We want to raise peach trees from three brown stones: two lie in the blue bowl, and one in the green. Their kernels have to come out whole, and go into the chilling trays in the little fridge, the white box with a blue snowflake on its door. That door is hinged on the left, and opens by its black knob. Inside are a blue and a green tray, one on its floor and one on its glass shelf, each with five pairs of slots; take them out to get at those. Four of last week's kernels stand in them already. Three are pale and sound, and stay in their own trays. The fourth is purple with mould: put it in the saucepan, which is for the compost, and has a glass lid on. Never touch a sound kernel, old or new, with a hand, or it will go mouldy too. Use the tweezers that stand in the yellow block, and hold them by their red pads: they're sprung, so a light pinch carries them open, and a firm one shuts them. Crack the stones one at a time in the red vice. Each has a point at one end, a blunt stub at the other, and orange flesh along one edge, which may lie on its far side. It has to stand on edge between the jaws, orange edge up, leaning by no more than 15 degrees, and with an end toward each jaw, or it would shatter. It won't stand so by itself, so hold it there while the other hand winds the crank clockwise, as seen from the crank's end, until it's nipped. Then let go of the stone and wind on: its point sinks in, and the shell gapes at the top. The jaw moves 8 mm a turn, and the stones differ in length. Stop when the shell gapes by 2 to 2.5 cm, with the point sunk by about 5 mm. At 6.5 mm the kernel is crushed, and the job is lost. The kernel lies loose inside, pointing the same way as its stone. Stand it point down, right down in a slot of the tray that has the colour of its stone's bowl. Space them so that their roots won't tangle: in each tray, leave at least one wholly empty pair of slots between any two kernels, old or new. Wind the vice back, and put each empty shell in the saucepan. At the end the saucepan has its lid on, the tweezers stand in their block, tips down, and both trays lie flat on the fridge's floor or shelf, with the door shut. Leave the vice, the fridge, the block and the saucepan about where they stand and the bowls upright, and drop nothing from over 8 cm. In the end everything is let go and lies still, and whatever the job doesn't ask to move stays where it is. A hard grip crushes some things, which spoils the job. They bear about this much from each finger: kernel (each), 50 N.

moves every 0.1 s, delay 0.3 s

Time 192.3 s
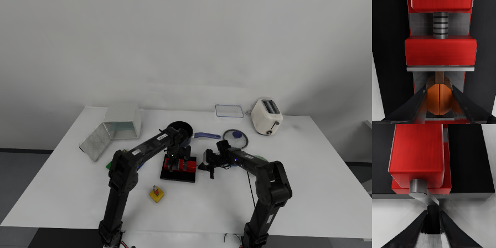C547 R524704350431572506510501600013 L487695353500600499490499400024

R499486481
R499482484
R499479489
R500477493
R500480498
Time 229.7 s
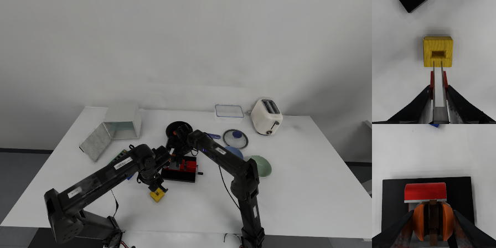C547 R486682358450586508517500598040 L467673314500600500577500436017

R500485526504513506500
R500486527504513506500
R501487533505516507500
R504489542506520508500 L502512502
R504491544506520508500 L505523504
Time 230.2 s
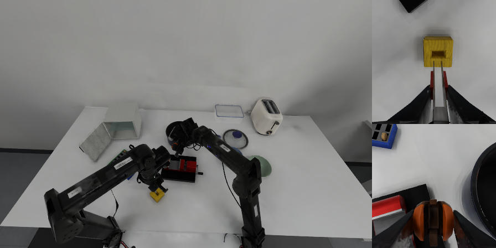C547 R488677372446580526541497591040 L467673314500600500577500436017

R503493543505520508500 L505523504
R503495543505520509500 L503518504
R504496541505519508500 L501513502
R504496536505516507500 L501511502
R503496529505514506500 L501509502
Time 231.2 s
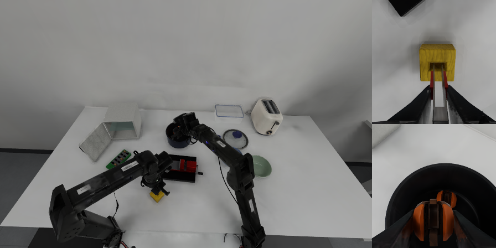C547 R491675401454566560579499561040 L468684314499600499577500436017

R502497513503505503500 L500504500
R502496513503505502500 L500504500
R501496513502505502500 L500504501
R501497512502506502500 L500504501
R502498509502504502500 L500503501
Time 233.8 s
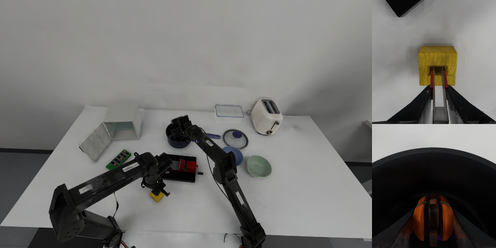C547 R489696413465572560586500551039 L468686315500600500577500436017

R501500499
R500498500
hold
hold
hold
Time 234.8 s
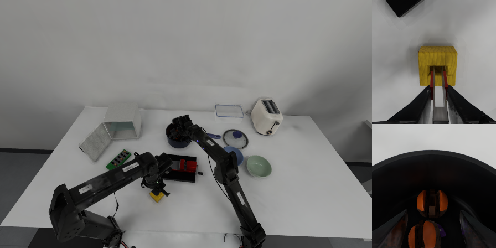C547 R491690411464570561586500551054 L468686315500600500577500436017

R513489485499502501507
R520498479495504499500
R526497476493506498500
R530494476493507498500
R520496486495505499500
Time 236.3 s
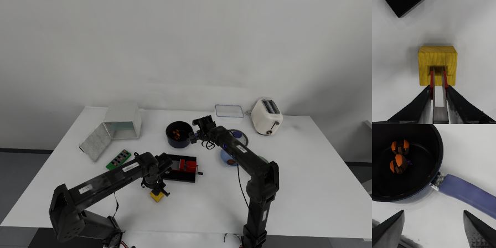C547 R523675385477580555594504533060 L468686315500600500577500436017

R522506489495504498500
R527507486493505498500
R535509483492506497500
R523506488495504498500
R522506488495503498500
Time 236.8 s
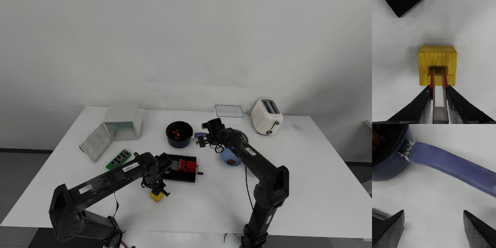C547 R536678379484586548597504525060 L468686315500600500577500436017

R527508486493504498500
R536510483492506497500
R522506487495503498500
R521506487495503498500
R527507485493504498500
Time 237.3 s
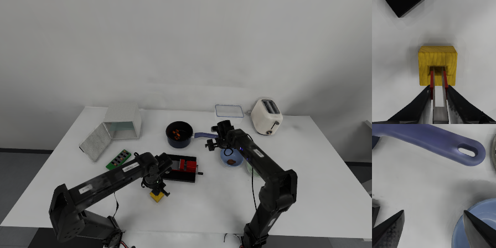C547 R550682373491591540599503516060 L468686315500600500577500436017

R534508484492505498500
R522506487495503498500
R516505489496502499500
R516504490496502499500
R518504490496503498500
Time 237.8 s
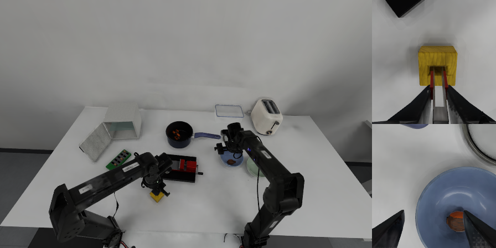C547 R562685367495595532600502510060 L468686315500600500577500436017

R514504491496502498500
R511503492497501499500
R510503493497501499500
R508502494
R507502494498501499500
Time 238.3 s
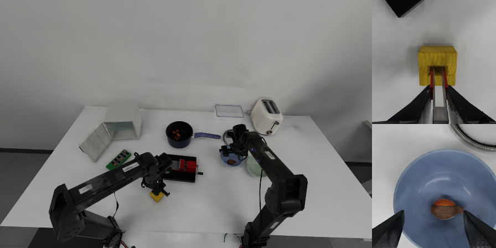C547 R568687364497596527600501506060 L468686315500600500577500436017

R508502494498501499500
R508502494498501499500
R505501495
R502500496
R501500496
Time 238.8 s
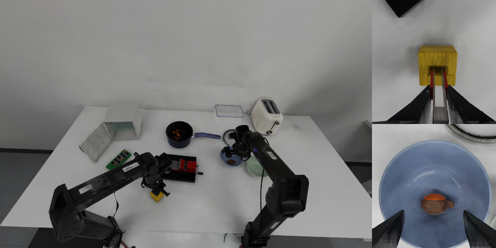C547 R571688362498597525600501505060 L468686315500600500577500436017

R501500497
R501500497
R501500497
R500500498
hold
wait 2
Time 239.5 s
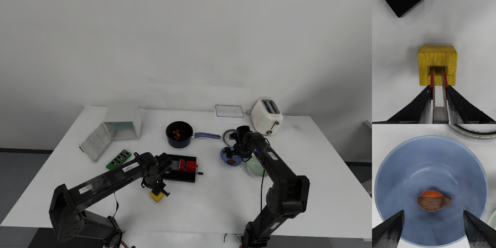C547 R572688361498597524600500505060 L468686315500600500577500436017

R500514500496502500500
R501527500492503499500
R501535500493502499500
R500533501
R500524503
R500517504
R500509503
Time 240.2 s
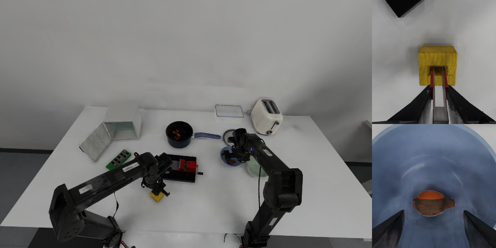C547 R572699360499599516600500503060 L468686315500600500577500436017

R500505501
R500503500
R500503500
R500503500499501500483
R500503500499501500483
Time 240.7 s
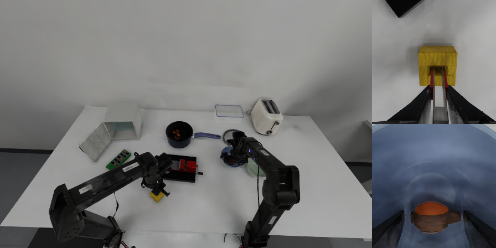C547 R572702361499598518600500503061 L468686315500600500577500436017

R500502500500500500490
R500501500500500500494
R500501500500500500494
R500501500500500500494
R500501500500500500504
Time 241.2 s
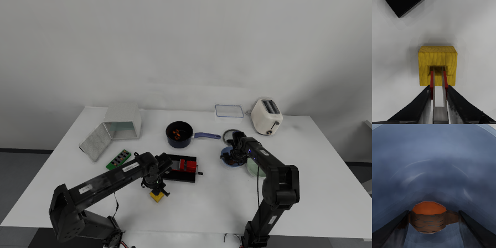C547 R572703361499599517600500503050 L468686315500600500577500436017

hold
R500486500
R500471500
R500469500
R496466498501499501500
R492464496501497501500
R493471497502497501500
R486479495505492504500 L500500500500501500528
R477482494507486507500 L500500500500501500528
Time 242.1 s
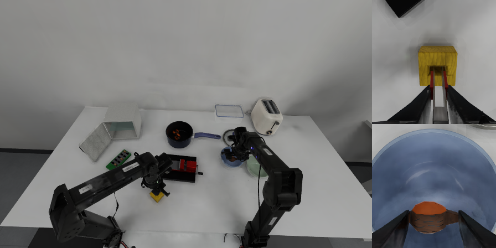C547 R571690362499598518600500504050 L468686315500600500577500436017

R468479495511482510500 L500500500500501500515
R465480496512481510500
R467481497512482509500 L500485500
R468482497511483509500 L500470500
R477485498508487506500 L500473499
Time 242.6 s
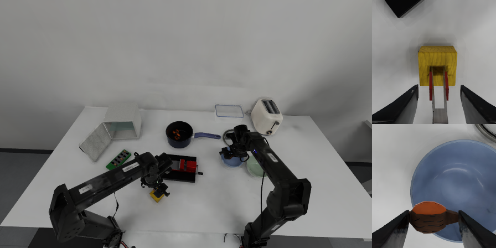C547 R561683359485595527597508523050 L468686315500600500576500435044

R475485498509487507500 L498478497
R471484496511484508500 L498476497
R465482495513481510500 L507479508497497496500
R464482496513481510500 L514487517494494492500
R465484496512482509500 L520491524492492488500
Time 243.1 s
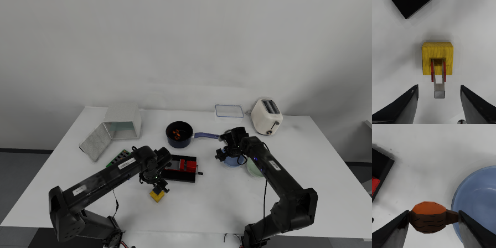C547 R548678357468588534588514545050 L468674315500600500576500435044

R467485496512483509500 L522490526492492486500
R475487497509487507500 L518492519494494489500
R475487497509487507500 L518492519494495489500
R472488495510486508500 L521490523493493487500
R475489495509488507500 L518493520494494489500
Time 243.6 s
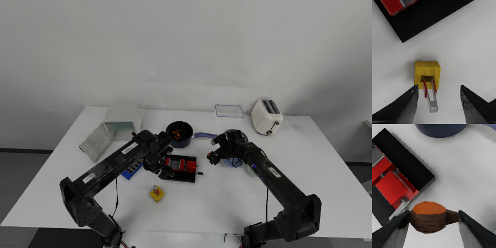C547 R534674355449578536572515568050 L476669326517598491582481446044

R475488496510487508500 L518492519494494489500
R472488496511485508500 L521490523493492487500
R475489496509487507500 L518492520494493489500
R475490496509487507500 L518493519493494489500
R476491496509488507500 L519491520493494488500
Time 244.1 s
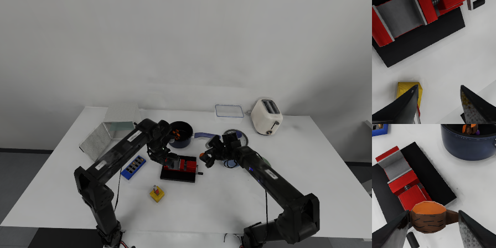C547 R523673354435568534556512582050 L486665337537592485581461457044

R476491495508488507500 L518493519493493489500
R484491497506492505500 L511495511496496493500
R487492497505493505500 L510496509497497494500
R487493497505493505500 L510496510497497494500
R487493497505492505500 L510497511496496495500
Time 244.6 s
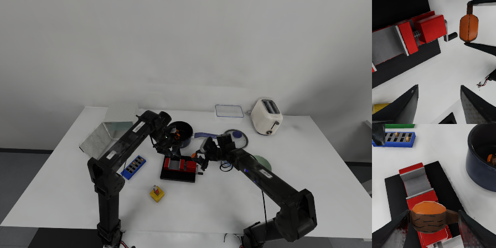C547 R513671352425560530542507591050 L493662345552584481578445469044

R489493497505493504500 L509497509497497495500
R490493497504494503500 L507497507497498496500
R491493497503495503500 L506497507498498496500
R492493498503495503500 L506498506497498496500
R491492498504495504500 L506498506497498496500
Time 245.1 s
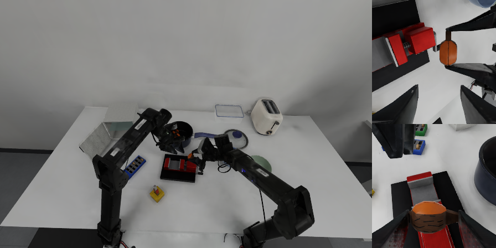C547 R509671351421555526534504594050 L497660350558579481575439474044

R492491498504496503500 L506499506498498497500
R494492498503497503500 L504500503
R497494499502498502500 L503500502
R498494499502498502500 L503500501
R498494499 L502500501
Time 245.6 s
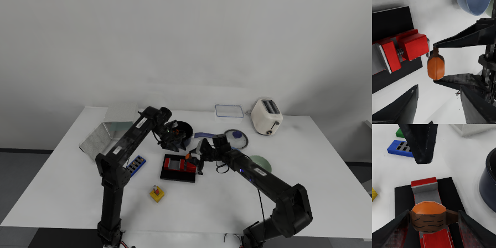C547 R506671351419553524530502595050 L499659352562576480573435478044

R498494499 L502501501
R499495499 L502501501
R499496500 L502501501
R499496500
R500497500
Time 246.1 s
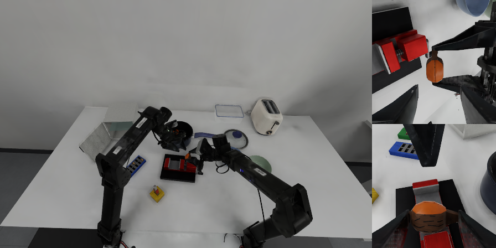C547 R506670351418552524529502596050 L499659352562576481573435479044

R500498500
hold
hold
hold
L506509496499500501500
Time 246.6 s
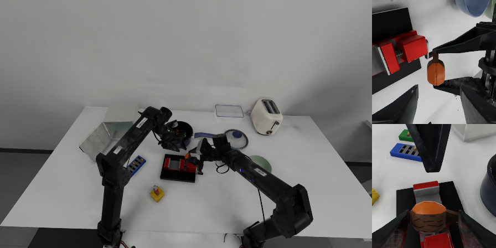C547 R506669351417551524529502596050 L499659352562576480573435479044

L511517494499500502500
L511516493
L509511496
L507509498
L506509500
L505508499
L504506499
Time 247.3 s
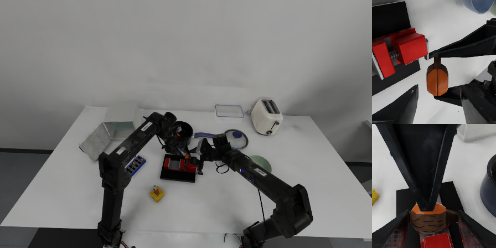C547 R505669351417551524529501596050 L504666350562576479573435480044

L503505499
L503505499
L503505499
L502504499
L501502500
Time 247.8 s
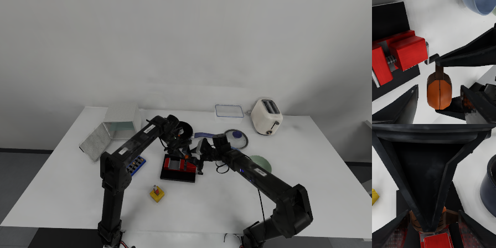C547 R505669351417551524529501596050 L506669349562576479573435480044

hold
hold
hold
L499500500501500502471
L499500500501500501471
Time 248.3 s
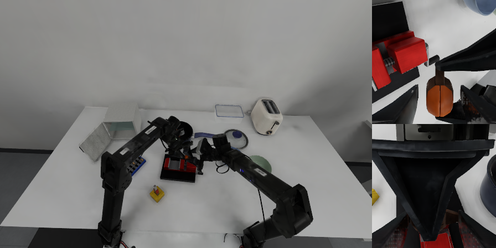C547 R505669351417551524529501596050 L507671349562576479573435480044

L499499499500500501484
L498500500500500501492
L498501500500500501492
L499501499500500501492
hold
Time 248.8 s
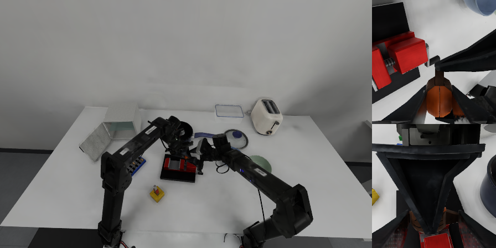C547 R505669351417551524528501596050 L507670349561577480574436480024

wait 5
R500500500499500500518
R500500500499500500518
R500501500500500500511
L502498501
L502498501
L502498501
L502498501
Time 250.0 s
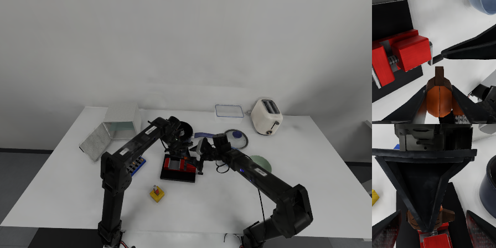C547 R506669351417551524528501596067 L506671348560578480575437480024

hold
hold
R512493497
R525485493
R520487493
R520499490499496496474
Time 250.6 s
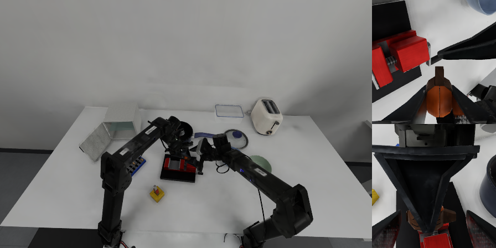C547 R507669351417551524529501596067 L507671349560577480574436480024

R526509487498494493474
R529518485498492490485 L497503501504504502490
R524524483498490490500 L494506501508509503490
R519523485498491491500 L492508501509509505490
R519524486498491491500 L491509501509510506490
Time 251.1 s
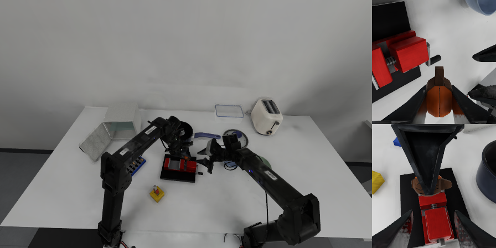C547 R519669347421558520525501597041 L507670349560577480574436477024

R521527485498491489500 L491509500509512506490
R521526487498492490500 L492508500508511506490
R512515491498495494500 L491509500509512507490
R504505495499497498500 L489510501510515508490
R501501497 L488512501511517508490
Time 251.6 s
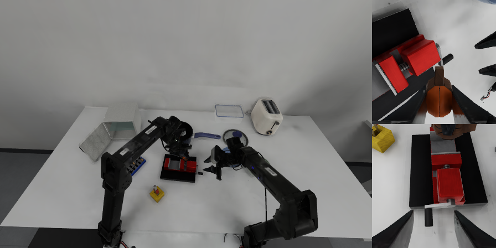C547 R528681341429570508513501599041 L504673350553583483572446456024

R501500498 L487512501511518509490
R500500498 L488512500510518509490
R501500498 L488512500509518509490
L488511501509518509490
L488510501509519509490
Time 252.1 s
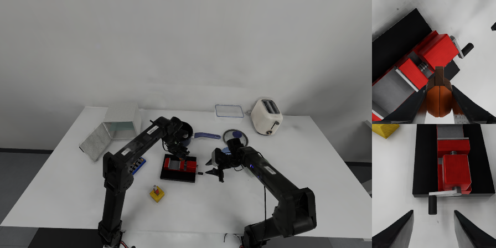C547 R530682340430571506510502599041 L500677351540591487562463431024

L488510500508519509490
L487510500508519509490
L487511500507519510490
L488511500506520510490
L488511500505520510490
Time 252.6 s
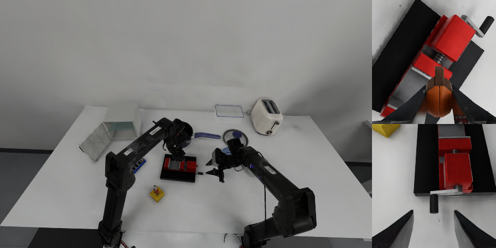C547 R530682339430572506510502599041 L495680352526596491542481411024

L488510500505520510490
L491506499503512507490
L491507498502511507490
L491508499501512507490
L491507499501512507490
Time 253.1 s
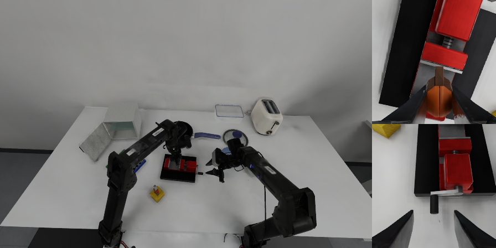C547 R530682339430571505510502599041 L491684353513599496516494401024

L491507498501512507490
L491507498502513507490
L491508498501513508490
L494504499501508505490
L496503498500503503490
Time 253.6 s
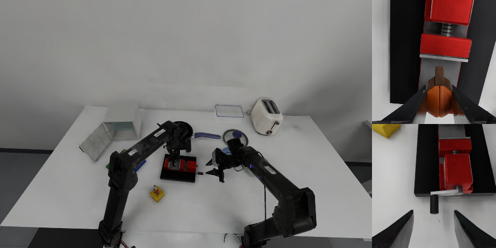C547 R530682339430571505510502599041 L488686353504600498497499400024

L497502498
L498502498
L498501498
L498501498
L498501498
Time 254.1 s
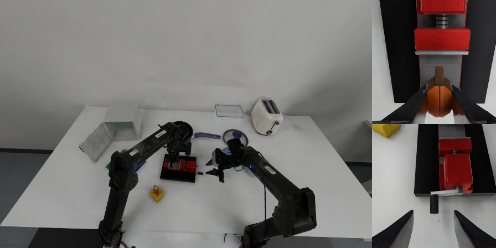C547 R530682339430571505510502599041 L487687354500600500490500400024

L498501498
L499501498
hold
hold
hold
hold
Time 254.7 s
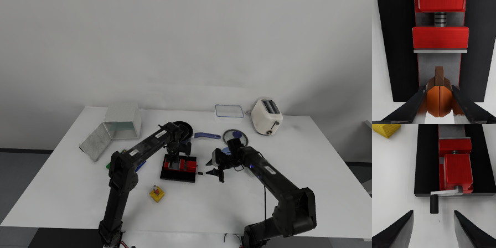C547 R530682339430571505510502599041 L487687353499600500490500400024

R497513500
R495526500
R488530501
R483524503
R488513504
R492510503
R493510502
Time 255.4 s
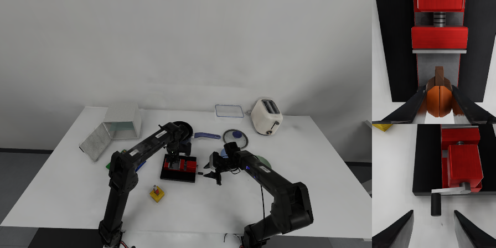C547 R526691339429571504509503600041 L487687353499600499491499400024

R495509501
R499505501
R500503501 L501507500
R501503500 L502512499500500499490
R501503500 L504512500
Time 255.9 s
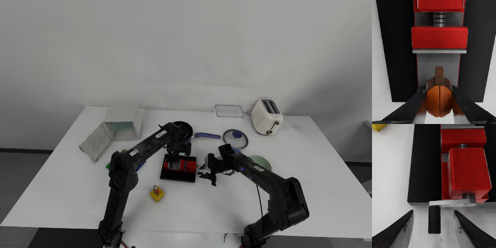C547 R523694340429571505509502600041 L487687353499600499491499400024

R501503500 L504506502501500497490
R500502500500501499467 L504503502501500497490
R500501500500501499467 L503504501
R500500500500500500481 L503505501
R500500500500500500495 L503505502
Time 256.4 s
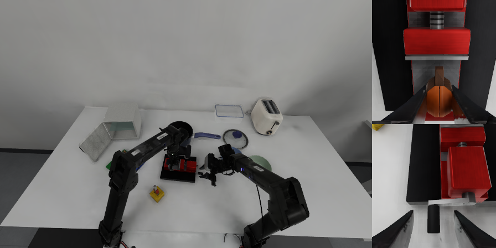C547 R523695340430571505510502599027 L487692352499600499491498400024

R500500500500500500495 L503505502
R500500500500500500495 L502505501
L502503501
L502501501
L503501501
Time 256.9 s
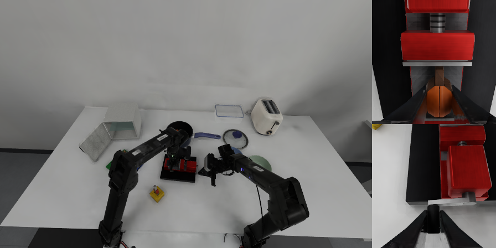C547 R523695340430571506510502599013 L487695352499600499491499400024

L503501501
L502501501
L502501501
L503501501
L503501501
L502501500
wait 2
R500495500
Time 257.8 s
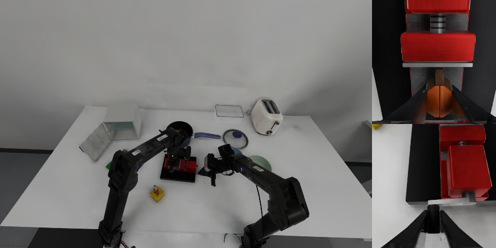C547 R523695340430571506510502599013 L487695352500600499491499400024

R500491500
R501484503
R501479507
R501479513
R502481518
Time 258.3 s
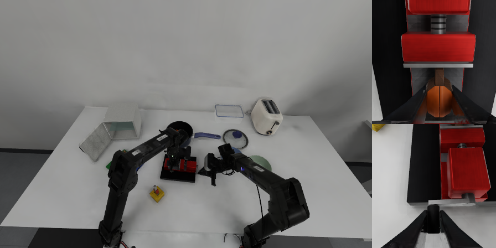C547 R523693340430572505510503599013 L487695353501600499491499400024

R502487522
R502491526
R502498528
R502505526
R502511520
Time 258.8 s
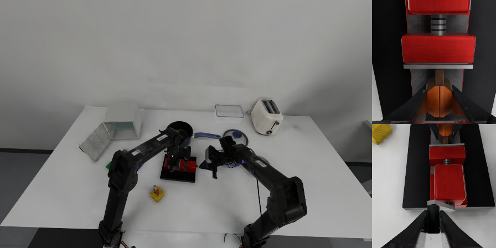C547 R523684347430571505510504599013 L487695353501600499491499400024

R502515517
R501519513
R501521510
R501523505
R500524501
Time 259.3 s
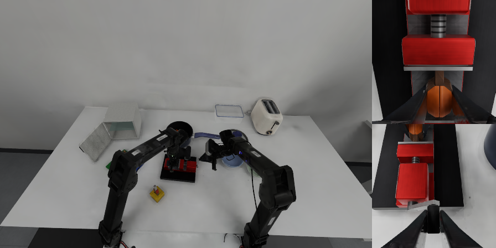C547 R524689358430571506510501599013 L487695353501600499490499400024

R500524495
R500522491
R499519487
R499515485
R500508491 L502500501
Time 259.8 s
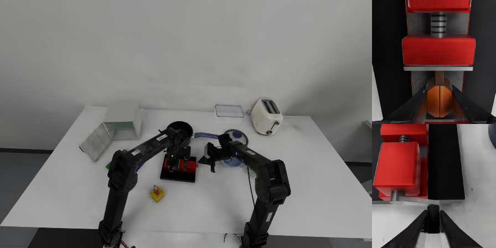C547 R524699357430571506510502599013 L487695353501600499491499400024

R500505492 L502500501
R500505490 L502500500
R500504489 L502500500
R500504490 L502500500
R500503491 L502500500
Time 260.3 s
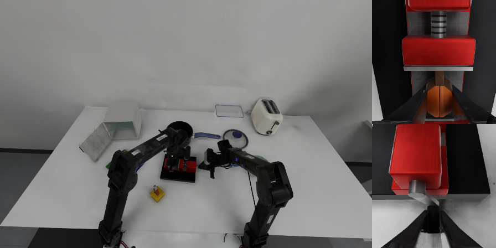C547 R524703352429571506510501600013 L487695353500600499491499400024

R500502490 L502500500
R500502489 L502500501
R500501489 L502500500
R501501492 L502500500
R501502495 L502500500
